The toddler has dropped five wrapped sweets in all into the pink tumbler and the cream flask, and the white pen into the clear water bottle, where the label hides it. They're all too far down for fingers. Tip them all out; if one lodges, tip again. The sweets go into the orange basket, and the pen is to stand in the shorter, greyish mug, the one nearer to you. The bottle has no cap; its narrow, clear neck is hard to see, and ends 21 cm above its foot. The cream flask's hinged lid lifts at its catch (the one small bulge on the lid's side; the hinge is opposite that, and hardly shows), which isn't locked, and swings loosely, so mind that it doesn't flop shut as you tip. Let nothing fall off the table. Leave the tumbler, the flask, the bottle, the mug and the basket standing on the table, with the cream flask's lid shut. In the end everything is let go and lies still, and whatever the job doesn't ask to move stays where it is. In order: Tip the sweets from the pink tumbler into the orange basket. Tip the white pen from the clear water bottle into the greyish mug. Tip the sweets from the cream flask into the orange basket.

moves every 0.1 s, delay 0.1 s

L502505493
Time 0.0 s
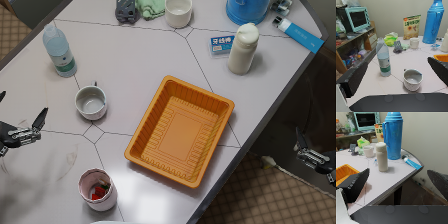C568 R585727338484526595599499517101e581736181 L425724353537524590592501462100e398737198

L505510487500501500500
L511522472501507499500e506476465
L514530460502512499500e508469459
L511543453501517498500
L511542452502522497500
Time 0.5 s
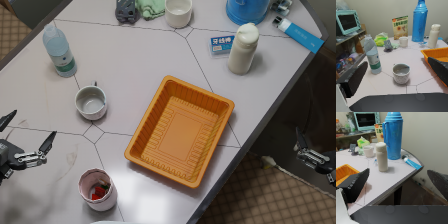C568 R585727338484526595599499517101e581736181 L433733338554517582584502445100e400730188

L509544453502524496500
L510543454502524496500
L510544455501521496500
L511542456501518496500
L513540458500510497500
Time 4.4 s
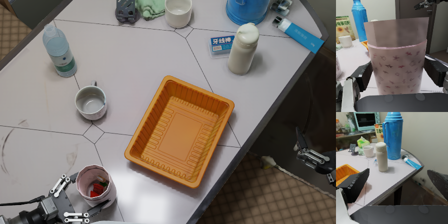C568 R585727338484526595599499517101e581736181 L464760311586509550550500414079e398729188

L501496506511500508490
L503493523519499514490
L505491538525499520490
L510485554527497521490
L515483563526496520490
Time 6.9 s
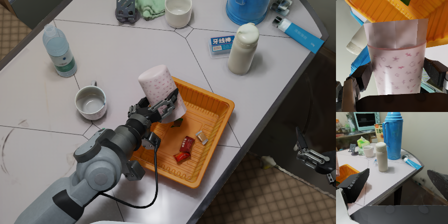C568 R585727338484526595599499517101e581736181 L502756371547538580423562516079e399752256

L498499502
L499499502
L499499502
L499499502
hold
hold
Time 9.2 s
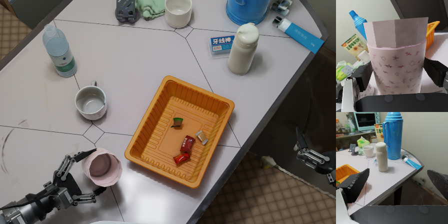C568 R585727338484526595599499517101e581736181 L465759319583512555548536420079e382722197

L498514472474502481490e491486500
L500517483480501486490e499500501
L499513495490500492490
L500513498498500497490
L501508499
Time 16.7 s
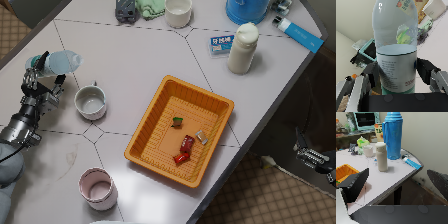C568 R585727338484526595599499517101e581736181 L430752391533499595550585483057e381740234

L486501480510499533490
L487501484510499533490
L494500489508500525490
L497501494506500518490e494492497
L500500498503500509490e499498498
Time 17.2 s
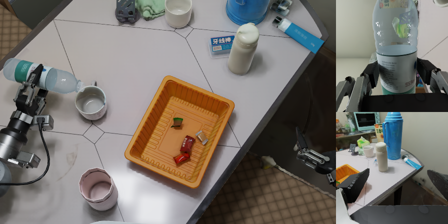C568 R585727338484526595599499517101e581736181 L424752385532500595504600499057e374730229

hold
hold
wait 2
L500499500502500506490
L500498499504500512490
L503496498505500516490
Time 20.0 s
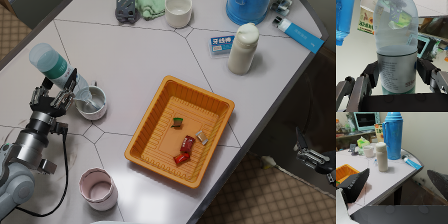C568 R585727338484526595599499517101e581736181 L440737379531500595415545528057e362714237

L473491509491500472490
L470506512490499469490
L472520514490499467490
L476530516488499465490
L480527520488499465490
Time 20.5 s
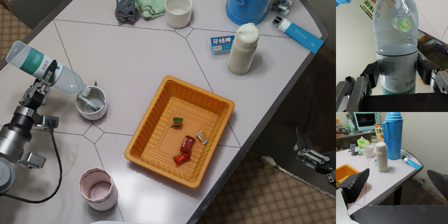C568 R585727338484526595599499517101e581736181 L429742384532501595458589514057e366720234

L488522521489499465490
L495521521489499464490
L502517520488500464490
L505514521488500464490
L507508521489500464490
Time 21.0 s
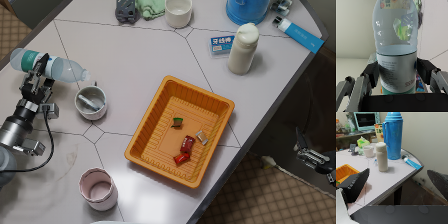C568 R585727338484526595599499517101e581736181 L428752394533500594524597492057e378736236

L509507520488500464490
L508503519488500465490
L506500519488500464490
L502499518488500464490
L499500517488500465490
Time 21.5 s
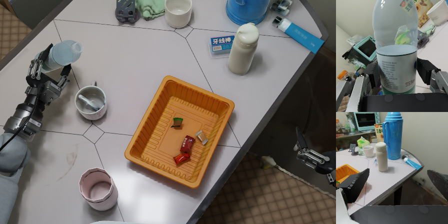C568 R585727338484526595599499517101e581736181 L433754403534500594578556472057e390748242

L496500514488500465490
L495499512488499465490
L495505507491499474490
L497509504494500483490
L496513502496500491490
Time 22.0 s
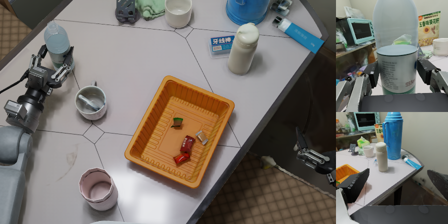C568 R585727338484526595599499517101e581736181 L433756407534500594594503466057e399753246

L497511501
L498508501
L499507501
L500503501
L500503500
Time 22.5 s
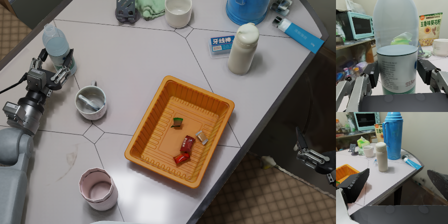C568 R585727338484526595599499517101e582737181 L432758408534499594594500466057e401754246

L500503500
L500503500
L500503500
L500503500
L500503500
L500502500
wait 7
R498504507 L500501499500499500540
R497508515500499500500 L500501498500499500540
R493517531502493501500e533496523 L499499497501500500536
R491524543503488501500e544495536 L498495498501500500517
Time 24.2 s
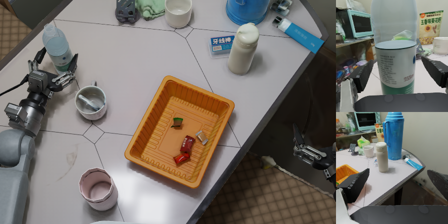C568 R582728345479523595598499522101e587737188 L432761407534501594594500466095e401754244

R492535548503481502500 L495494491501500500505
R491534551505476503500 L493493484
R496538552505476504500 L487489468
R495538552505474504500 L483485455
R495540553504476504500 L481478451
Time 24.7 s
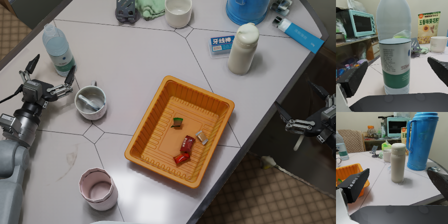C568 R573744368438511578578499562101e604737220 L427759395534501594594499466100e398752235

R497538554503480504500 L483472453
R492537552501486504500 L488473465
R491535551500492503500 L493480477
R493526537500497502500 L497487490
R496518524 L499492497
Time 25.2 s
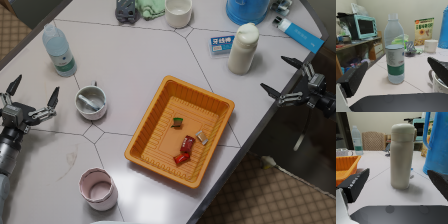C568 R567760391420504560560499580101e599739261 L422752380534501594594500466100e394746219

R501510510 L500493500
R500504503 L500493500
L500493500
L500493500
L501495500
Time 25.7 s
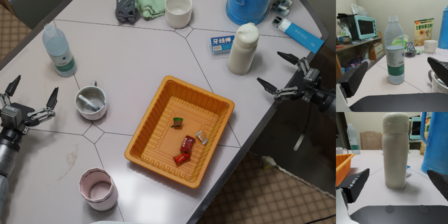C568 R568762394421505561561500579101e596738267 L422751380534500594594500466100e394745218

L500497500
hold
hold
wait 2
R492500507
R483501513
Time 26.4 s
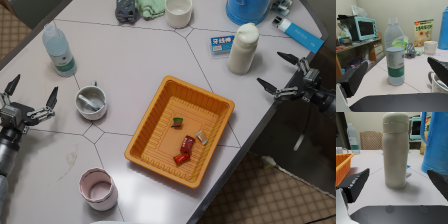C568 R567763394421505561561500579101e595738269 L422751380534500594594500466100e394745218

R469501523500500500485
R461502530500500500485
R466500526500500501486
R477500518500500501494
R492502509500501500460
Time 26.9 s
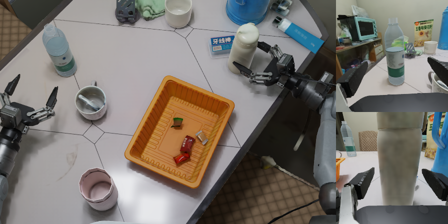C568 R551763406421505561561500579085e589739276 L422751380534500594594500466100e394745218

R498501503500500500460
R501500500500500500471e504497500
R502500501500500500485
R501501500500500499485
R502500500499501499485
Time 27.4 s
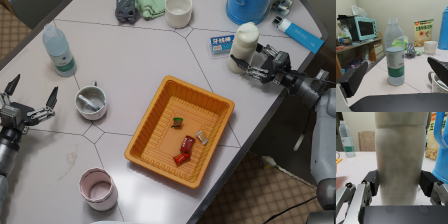C568 R550764407421505561561500579060e588738278 L422751380534500594594500466100e394745218

R501493500
R501486499
R500480500
R498476501
R499482501
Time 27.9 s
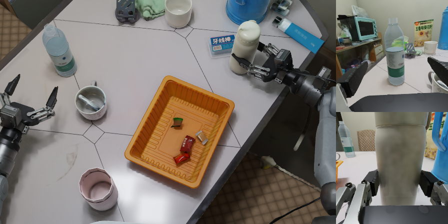C568 R551759406421507561561501579060e590738275 L422751380534500594594500466100e394745218

R499490501
R500495501
R500495501
R500495501
R500495501
R499496501
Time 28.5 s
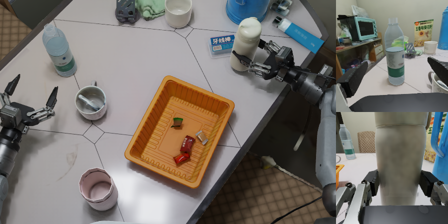C568 R551757406421506561561501579060e591738275 L422751380534500594594500466100e394745218

R499498501
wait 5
R498499499505499497490
R497498498510499493490
R487497492517499486490
R477495485523499480490
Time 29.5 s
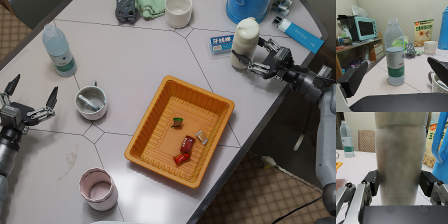C568 R549756406422506562560481578060e592739272 L422751380534500594594500466100e394745218

R464493475525499479490
R457491468525499479490
R455489461525498478490
R457486457525499478490
R464486455525499478490
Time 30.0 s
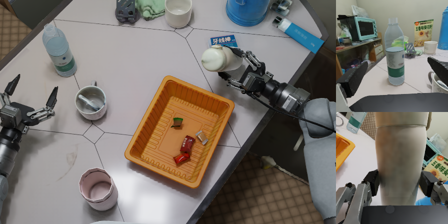C568 R532753392426509566541428556060e597743254 L422751380534500594594500466100e394745218

R469488453524498478490
R479489457524499478490
R483490460524499478490
R488492469522499478490
R492493478521499479490
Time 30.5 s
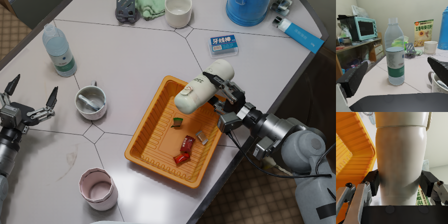C568 R522751374429511569506403522060e602743236 L422751380534500594594500466100e394745218

R496494489519498481490
R497497495517498482490e512489498
R496497497516498484490e513487502
R494497496515497484490
R493496497515497484490
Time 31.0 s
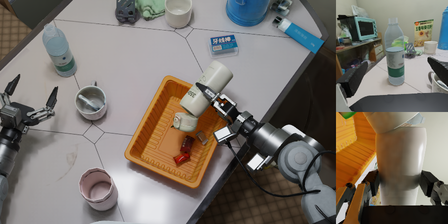C568 R521751369431513571468406487060e606739232 L422751380534500594594500466100e394745218

R494494497515497485490
R492493496515497485490
R492494496515497485490
R492493495513497488490
R494493496510498490490
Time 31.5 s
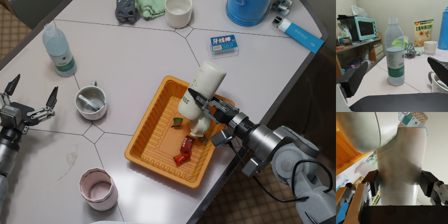C568 R518749368431514571446425463060e609736233 L422751380534500594594500466100e394745218

R496494498506499494490
R497495499
R499498500
hold
hold
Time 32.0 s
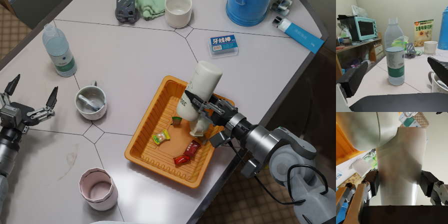C568 R517748367431515571443429459060e610735233 L422751380534500594594500466100e394745218

R500498500
hold
hold
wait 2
R500498500495501505490
R500496500490502510490
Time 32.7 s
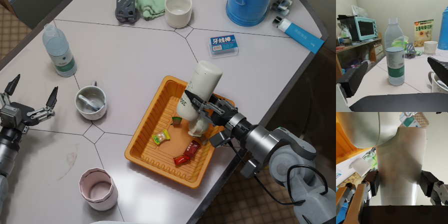C568 R517748367431514571443428460060e610735233 L422751380534500594594500466100e394745218

R500493500480504520490
R499492499472505528490
R498490498469506532490
R497490498467507534490
R496493496466508534490
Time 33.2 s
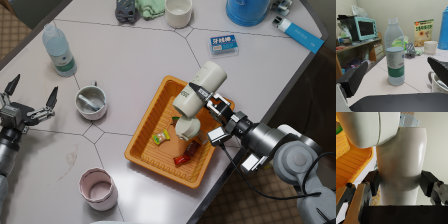C568 R516744366431516570483402505060e605740231 L422751380534500594594500466100e394745218

R496497495466508534490
R494498494466507534490
R494499494466507535490
R494498493467508535490
R494500492466508534490
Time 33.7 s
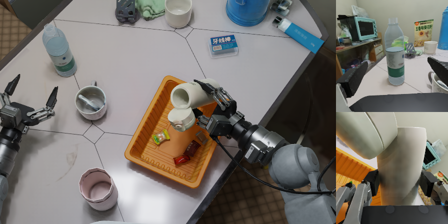C568 R514743364431517571551442563060e595747227 L422751380534500594594500466100e394745218

R493498492466508535490
R493496492467508535490
R493497492467508535490
R494496493467509535490
R494495493467509535490
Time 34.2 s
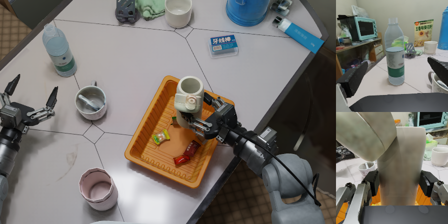C568 R511744360431519570572530562060e581755221 L422751380534500594594500466100e394745218

R493494493467509535490e495500491
R494496494467510534490e520491492
R492502491463509536490e513494492
R490502490459509540490e486503491
R491501490457510542490
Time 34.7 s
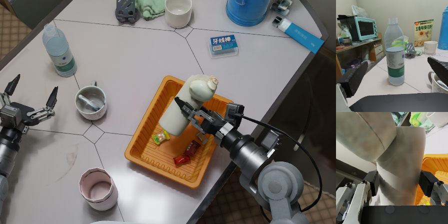C568 R510743358432519571548585523060e575757218 L422751380534500594594500466100e394745218

R492498492457511544490e474507494
R492496493458512544490
R495499494463510538490
R496496497472508531490e498500500
R501497500485506517490e516496499
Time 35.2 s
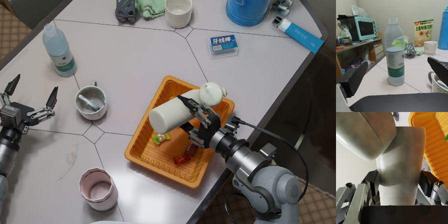C568 R508743355432520570474583451060e564760215 L422751380534500594594500466100e394745218

R498500497496501504490
R495498495510497492490
R497498494521495482490
R502500505526493478490e532490502
R507501517528492476490e540489517
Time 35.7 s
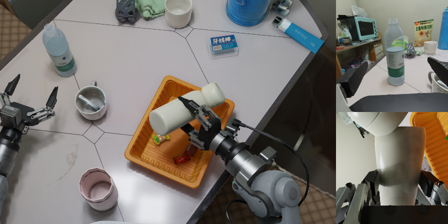C568 R507742355431517571494596471060e573757217 L422751380534500594594500466100e394745218

R520509536528492475490
R526512547527491476490
R536512555525493478490e542482552
R539508556524493480490e546474555
R541506553523494481490
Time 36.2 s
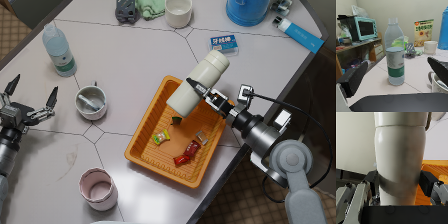C568 R518745374427513568534592519060e590751233 L422751380534500594594500466100e394745218

R539504549521495483490
R540512545521495484490e525471546
R542519544523495483490e518471547
R545528541525495480490
R545526540528495479490
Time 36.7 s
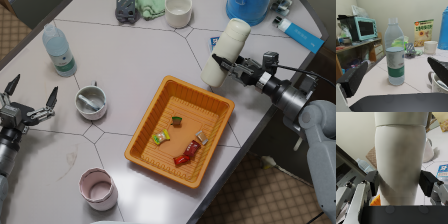C568 R537749395423509563555558560060e601738257 L422751380534500594594500466100e394745218

R538520532530496479490
R531516524530497480490
R518519513520498486490
R509522507511500492490
R503519502505500496490
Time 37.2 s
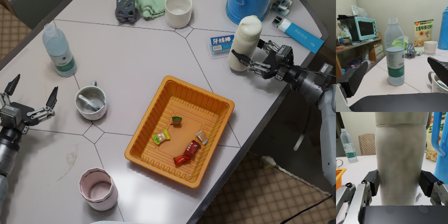C568 R550759407421505561561502579060e597732276 L422751380534500594594500466100e394745218

R501515501
R501508501
R500506500
R500502500
R500501500
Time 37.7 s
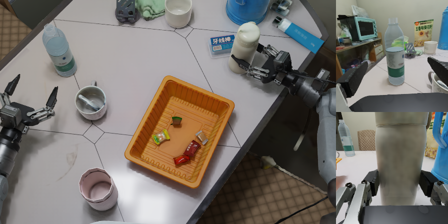C568 R551764407421506561561500579060e594733278 L422751380534500594594500466100e394745218

hold
hold
hold
R500501499501500500540
R500501499501500500540
R501501498500500500533
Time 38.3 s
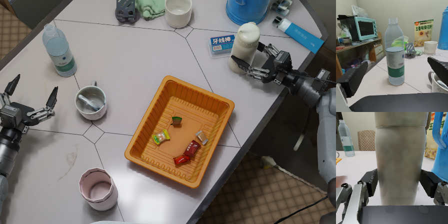C568 R551763407421505561561500579076e594733278 L422751380534500594594500466100e394745218

R502502497499500500515
R509501493
R515498489
R529494479
R538489470
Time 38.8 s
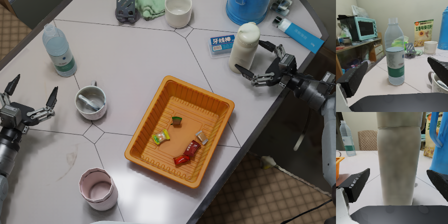C568 R556763402421505561561501579100e599732273 L422751380534500594594500466100e394745218

R542482467
R538477468
R525480477
R516487485
R505494492
